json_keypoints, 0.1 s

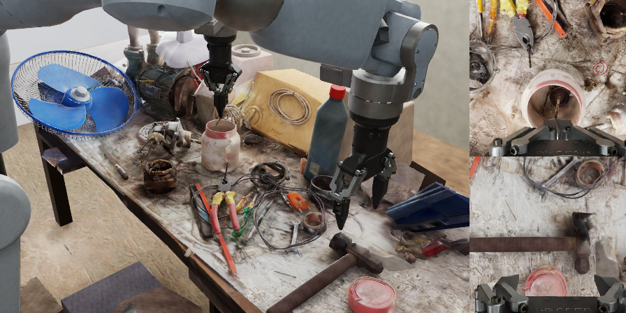R 451 -524 141, 1 0 -100, 100 -1 1, 83. L 530 -71 130, 0 0 -100, -52 85 0, 3. Camera -109 -893 627, 55 66 -51, 77 -64 0
{"right": {"points": [450.4, -524.5, 260.8, 399.5, -523.6, 140.5, 502.6, -524.9, 141.1]}, "left": {"points": [530.0, -71.0, 250.1, 524.0, -60.6, 130.1, 536.1, -80.5, 130.1]}}

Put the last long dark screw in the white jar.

{"right": {"points": [443.7, -559.8, 250.4, 383.9, -554.9, 130.3, 503.7, -565.8, 130.4]}, "left": {"points": [530.4, -70.1, 250.7, 525.4, -61.0, 130.7, 535.8, -78.1, 130.6]}}
